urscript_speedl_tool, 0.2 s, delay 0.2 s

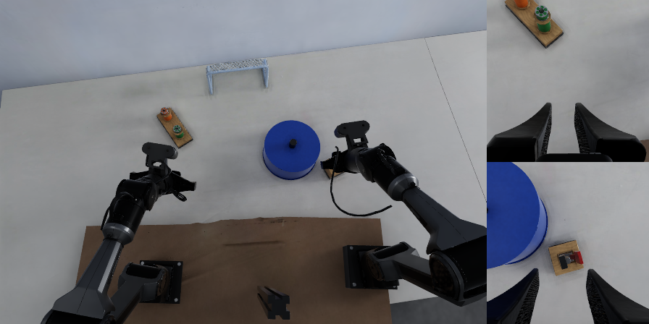R 267 856 304, -4 93 37, 99 -1 15, 45. L -201 849 254, 8 90 43, 98 0 -17, 24. Camera 991, -1 95 33, 100 1 0

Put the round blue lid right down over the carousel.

speedl(in_tool([-0.039, 0.097, -0.024, -0.10, 0.05, 0.28]), a=5) # right
rq_move(139) # right
speedl(in_tool([0.000, 0.000, 0.000, 0.00, 0.00, 0.00]), a=5) # left
rq_move(194) # left
